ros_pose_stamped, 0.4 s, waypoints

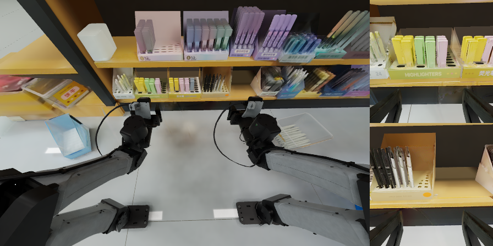R 403 -220 68, 100 -1 -7, 0 -100 1, 69. L 403 182 72, 100 1 -8, 0 -100 -1, 70. Camera 51 35 468, 55 -2 -84, -3 -100 0
right_pose: {position: {x: 0.4028, y: -0.2199, z: 0.0679}, orientation: {x: 0.733, y: 0.000, z: 0.680, w: 0.004}}
right_gripper: {position: 0.0691}
left_pose: {position: {x: 0.4025, y: 0.1821, z: 0.0719}, orientation: {x: -0.734, y: 0.001, z: -0.679, w: 0.004}}
left_gripper: {position: 0.0697}

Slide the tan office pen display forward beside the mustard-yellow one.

finished: true
